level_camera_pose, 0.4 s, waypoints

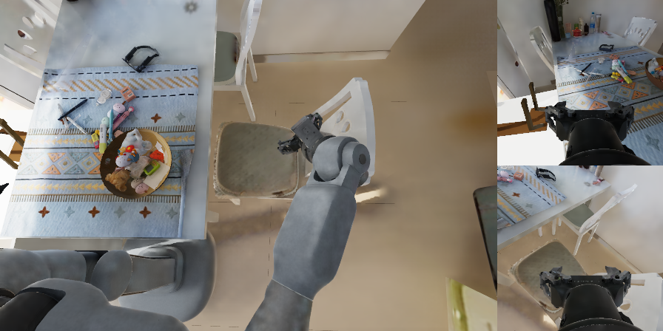R 99 673 293, -18 79 59, 74 -29 60, 102. L -905 727 154, 22 59 78, 96 1 -28, 102. Camera 860, -5 97 25, 100 5 0
R525668323482579559574471560102 L274682289522559578596501472102

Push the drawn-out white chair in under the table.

R557665319500571571595479521102
